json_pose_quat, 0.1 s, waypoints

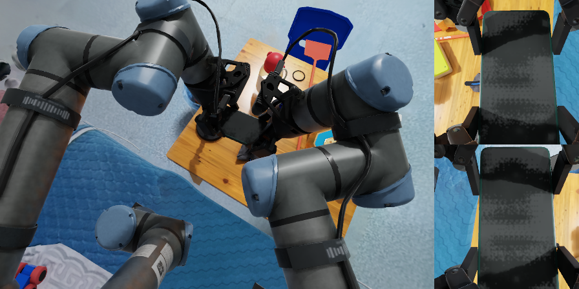R 378 48 290, -5 42 -91, 99 12 0, 79. L 370 120 289, 4 -41 -91, -99 -12 1, 79. Camera 128 6 811, 31 19 -93, 52 -85 0
{"right": {"position": [0.378, 0.048, 0.290], "rotation": [0.162, -0.648, -0.730, -0.145], "gripper": 0.079}, "left": {"position": [0.370, 0.120, 0.289], "rotation": [0.142, 0.732, -0.648, 0.156], "gripper": 0.079}}

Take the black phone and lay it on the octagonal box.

{"right": {"rotation": [0.162, -0.645, -0.733, -0.142], "gripper": 0.039}, "left": {"position": [0.370, 0.123, 0.291], "rotation": [0.141, 0.732, -0.647, 0.157], "gripper": 0.088}}
